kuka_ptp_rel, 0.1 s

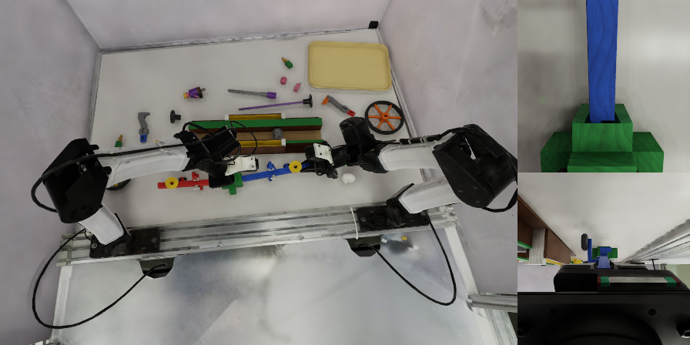R joints 31 82 19 18 -50 -39, 167 -149 71, -1 89 -46, -100 -2 0, 14. L joints -60 102 63 -37 8 28, 164 76 54, 1 -28 -96, -100 -2 -1, 34. Camera -145 5 885, 36 -2 -93, -9 -100 -2

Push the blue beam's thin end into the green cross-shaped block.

R: PTP_REL {A1 0.54, A2 0.40, A3 0.20, A4 0.65, A5 0.42, A6 0.54}
R: GRIP(0.0)
L: GRIP(0.0)
